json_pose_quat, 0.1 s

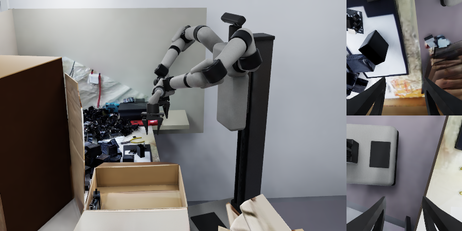R 291 -176 101, -6 46 -88, 100 7 -3, 45. L 416 56 123, 10 22 -97, -92 40 -1, 46. Camera 910 1701 831, -32 -88 -34, -94 34 0
{"right": {"position": [0.291, -0.176, 0.101], "rotation": [0.186, -0.665, -0.708, -0.151], "gripper": 0.045}, "left": {"position": [0.416, 0.056, 0.123], "rotation": [0.103, -0.545, 0.830, 0.063], "gripper": 0.046}}

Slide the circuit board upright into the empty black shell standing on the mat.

{"right": {"position": [0.292, -0.175, 0.096], "rotation": [0.207, -0.659, -0.702, -0.174], "gripper": 0.046}, "left": {"position": [0.449, 0.011, 0.111], "rotation": [0.138, -0.487, 0.859, 0.071], "gripper": 0.047}}
